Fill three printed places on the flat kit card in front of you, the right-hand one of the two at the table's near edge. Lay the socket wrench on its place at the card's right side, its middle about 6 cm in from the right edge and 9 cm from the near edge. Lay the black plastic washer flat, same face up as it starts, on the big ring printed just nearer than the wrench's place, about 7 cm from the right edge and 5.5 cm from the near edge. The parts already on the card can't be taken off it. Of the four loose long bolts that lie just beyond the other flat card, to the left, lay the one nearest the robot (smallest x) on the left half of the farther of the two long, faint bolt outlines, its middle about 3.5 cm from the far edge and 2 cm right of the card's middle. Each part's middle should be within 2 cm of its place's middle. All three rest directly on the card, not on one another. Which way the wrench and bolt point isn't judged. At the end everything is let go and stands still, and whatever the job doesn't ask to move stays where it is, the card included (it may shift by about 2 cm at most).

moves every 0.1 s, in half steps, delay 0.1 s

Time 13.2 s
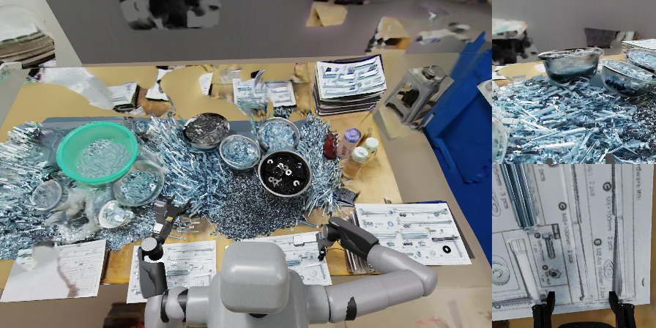C558 R588840341501600500503500600070e633732289 L430798388527527593596497473070e431786247

R499506494
R500504496
R500504496
R500500500
hold
R500498500
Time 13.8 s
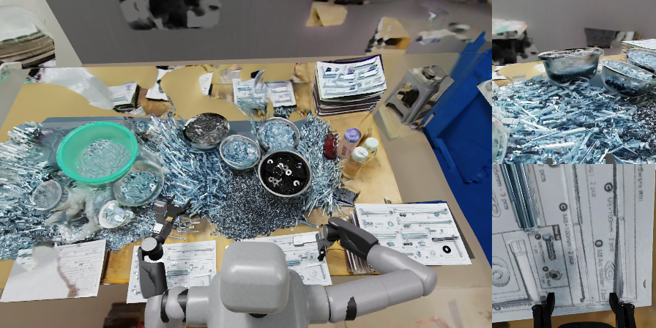C558 R588841340501600500503500600070e633732289 L430798388527527593596497473070e431786247

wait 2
R500502500
hold
R500502500502500500460
R500502498500500500460
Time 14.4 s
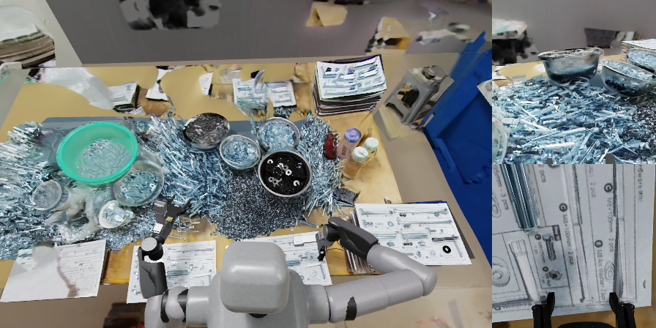C558 R588841341501600500503500600064e633732290 L430798388527527593596497473070e431786247

R501504494498500500461
R502500498498500500480
R502498498500500500491
R502500498500500500492
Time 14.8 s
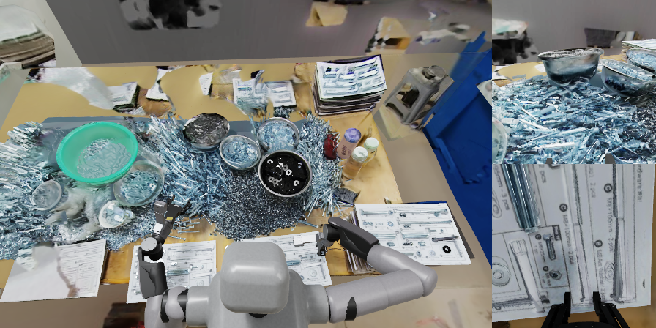C558 R588840340501600500503500600028e633732289 L430798388527527593596497473070e431786247

R502500498500500500492
hold
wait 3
R500500500500500500514
R500500500500500500506
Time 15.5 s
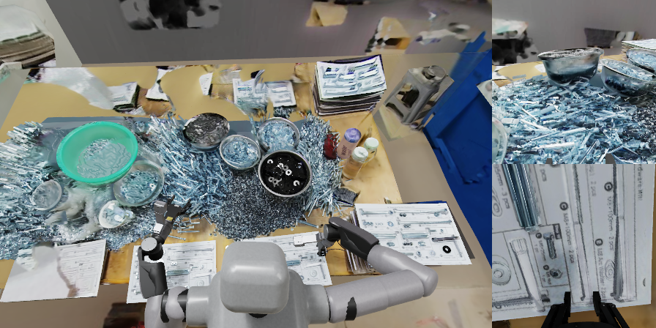C558 R588840340501600500503500600029e633731289 L430798388527527593596497473070e431786247

hold
hold
hold
hold
